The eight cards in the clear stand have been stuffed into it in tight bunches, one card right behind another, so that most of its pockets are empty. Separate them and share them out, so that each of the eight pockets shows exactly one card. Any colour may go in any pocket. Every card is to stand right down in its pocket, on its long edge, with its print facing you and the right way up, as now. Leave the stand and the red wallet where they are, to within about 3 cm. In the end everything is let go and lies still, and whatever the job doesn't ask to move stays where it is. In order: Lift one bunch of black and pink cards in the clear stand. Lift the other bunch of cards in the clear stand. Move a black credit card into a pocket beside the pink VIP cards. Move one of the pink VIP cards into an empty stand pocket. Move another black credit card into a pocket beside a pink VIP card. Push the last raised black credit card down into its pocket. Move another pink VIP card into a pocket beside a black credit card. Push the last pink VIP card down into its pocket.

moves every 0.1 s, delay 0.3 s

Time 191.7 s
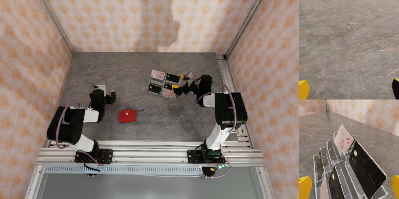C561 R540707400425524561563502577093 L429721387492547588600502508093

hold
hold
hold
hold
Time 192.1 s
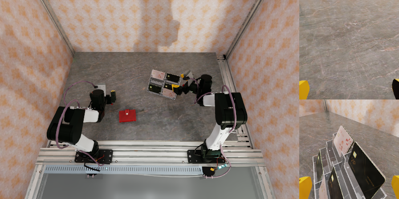C561 R540707400425524561563502577093 L429721387492547588600502508093

R500500500500500501460
R500500500500500501460
R500499500500500501460
R500500500501500500474
R500500500501500500484
R500500500
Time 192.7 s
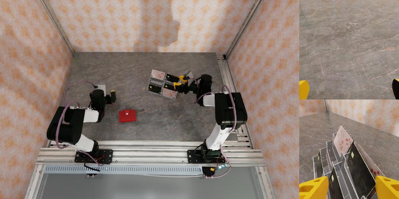C561 R540707400425524561563503577049 L429721387492547588600502508093

hold
hold
hold
hold
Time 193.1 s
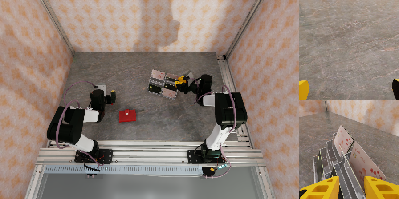C561 R540707400425524561564503577029 L429721387492547588600502508093

hold
hold
hold
hold
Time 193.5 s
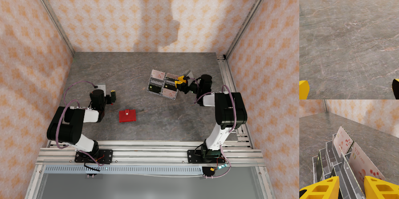C561 R540707400425524561564502577029 L429721387492547588600502508093

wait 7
R501501499499500500515
R501501499499500500515
R500500499500500500509
hold
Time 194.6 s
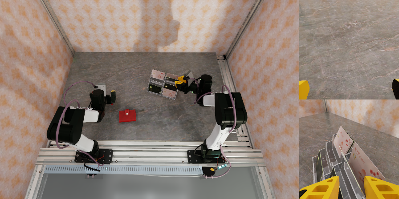C561 R540707400425524561564502577032 L429721387492547588600502508093

hold
hold
R504496498
R507494495
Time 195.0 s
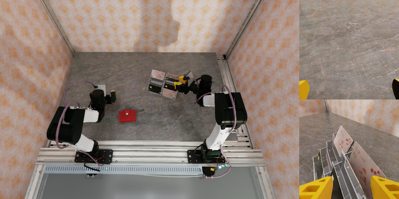C561 R540707400425524561564502577044 L429721387492547588600502508093

R510486491500501500500
R512476488
R511463488501508499540
R507458489501513499540
R502470493499520499530
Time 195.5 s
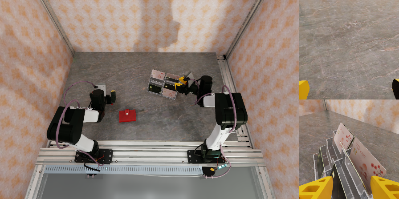C561 R541708399425525562564504576044 L429721387492547588600502508093

R499484499496525500510
R498498505494528500506
R502500509495531500500
R506496511497533500500
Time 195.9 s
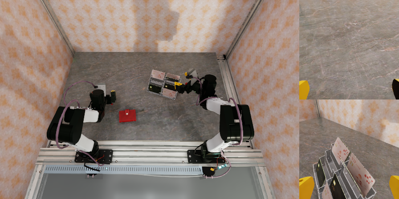C561 R542696396433523570572500569090 L429721387492547588600502508093

R508492511499534501500
R509489511501535501500
R510488511501535501500
R510487512502535501500
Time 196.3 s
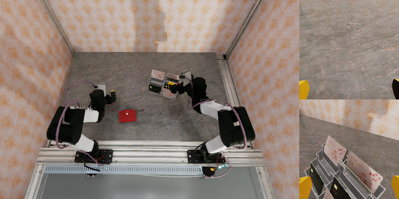C561 R538699397454529584588501548093 L429721387492547588600502508093

R510486514502536501500
R509488515502536501500
R509490513501536501500
R509493512501535501500
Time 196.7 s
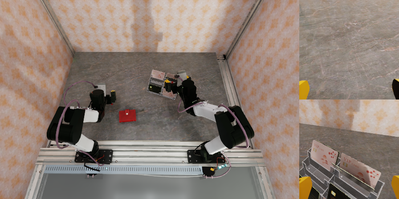C561 R537698398476530592597500525093 L429721387492547588600502508093

R508494510501534501500
R508501509501529500500
R507505507501524500500
R508508505501519500500
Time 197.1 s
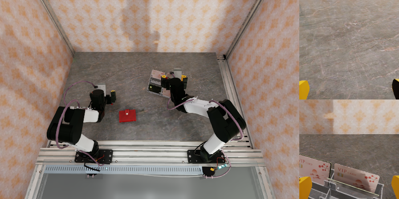C561 R535697401503530595600499497093 L429721387492547588600502508093

R506505504501515500500
R504501504501511500500
R502499503502508500500
R501501503502506500500
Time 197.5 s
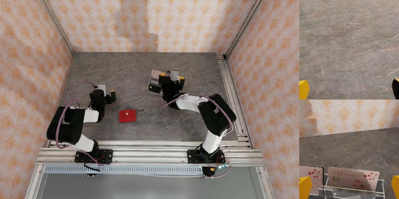C561 R535701404522530593597498477093 L429721387492547588600502508093

R500503503501505500500
R499501503502505501500
R499496503503504501500
R499492503503504502500
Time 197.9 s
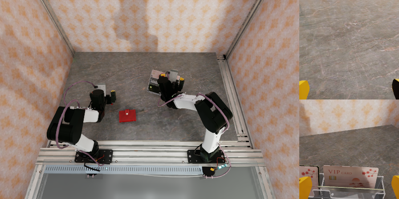C561 R536705404527530591596497472093 L429721387492547588600502508093

R499490504504503502500
R499490504504503502500
R499490504503503501500
R499490504503503501500
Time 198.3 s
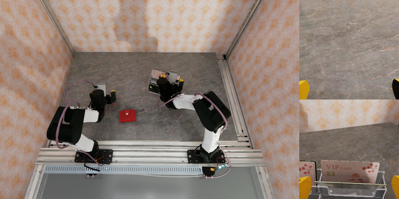C561 R536706404528531591596497471093 L429721387492547588600502508093

R499492503503503501500
R500496501
hold
hold
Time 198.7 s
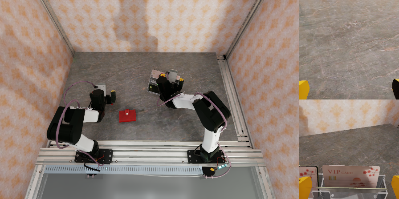C561 R535704405530529591595499469093 L429721387492547588600502508093

hold
hold
hold
hold
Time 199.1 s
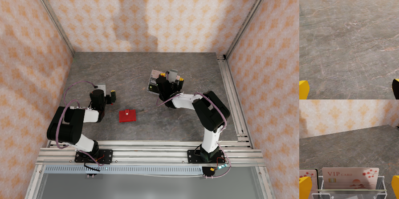C561 R536704405531528591595499468093 L429721387492547588600502508093

hold
R500503500
R500506501
R500508501
R500510500
R501507500
R501508499
R502510498
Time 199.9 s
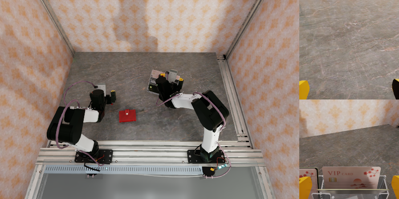C561 R535705405531528591595499468093 L429721387492547588600502508093

R502511498
R503510497
R503509497
R503508496
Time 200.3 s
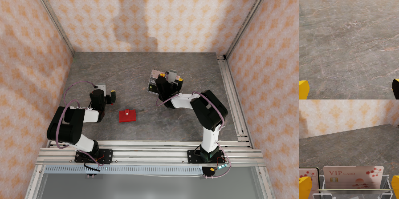C561 R535706406531527591595500468093 L429721387492547588600502508093

R503509496
R503509496
R503508497
R502505498
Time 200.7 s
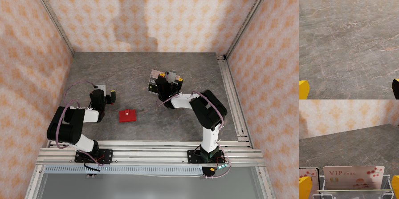C561 R535706406531527591595500468093 L429721387492547588600502508093

R501503499
hold
hold
hold
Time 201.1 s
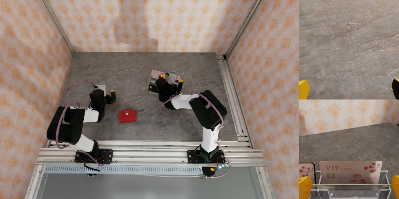C561 R536708405531528591595499468093 L429721387492547588600502508093

hold
R499500500499499500495
R499500501499499500495
R499500501499499500495
R499500500499499500495
R498500500500499500495
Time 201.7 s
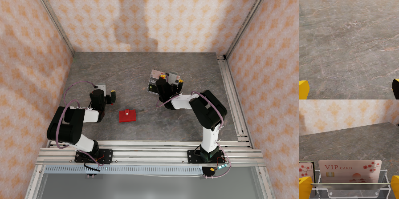C561 R536708405531528591595499468090 L429721387492547588600502508093

R499500500500499500495
R499500500500500500495
R500500500500500500495
R499500500500500500508
